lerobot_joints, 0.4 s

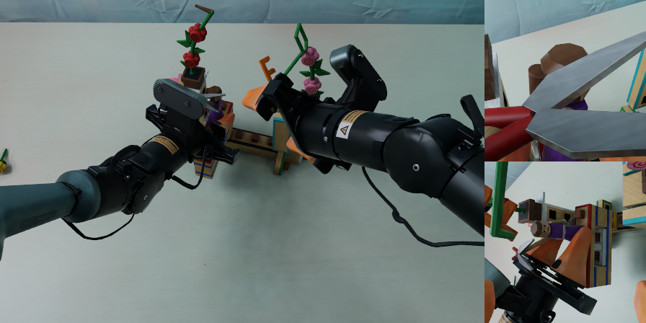R joints 31 74 -54 21 25 45, 303 -67 247, 58 53 -63, -19 -66 -73, 97. L joints -38 104 -46 -5 -30 0, 392 21 136, 78 -50 -38, -54 -84 1, 46. Camera -11 -3 706, 48 -3 -88, -2 -100 2
{"right_j1.pos": 31.2, "right_j2.pos": 74.0, "right_j3.pos": -53.7, "right_j4.pos": 21.0, "right_j5.pos": 25.3, "right_j6.pos": 45.1, "right_grip.pos": 98, "left_j1.pos": -38.3, "left_j2.pos": 103.9, "left_j3.pos": -46.1, "left_j4.pos": -5.1, "left_j5.pos": -30.4, "left_j6.pos": 0.4, "left_grip.pos": 46}

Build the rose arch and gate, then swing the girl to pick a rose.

{"right_j1.pos": 30.2, "right_j2.pos": 70.8, "right_j3.pos": -56.2, "right_j4.pos": 6.8, "right_j5.pos": 22.1, "right_j6.pos": 45.7, "right_grip.pos": 44, "left_j1.pos": -38.0, "left_j2.pos": 97.1, "left_j3.pos": -40.4, "left_j4.pos": -6.8, "left_j5.pos": -28.4, "left_j6.pos": 2.0, "left_grip.pos": 49}
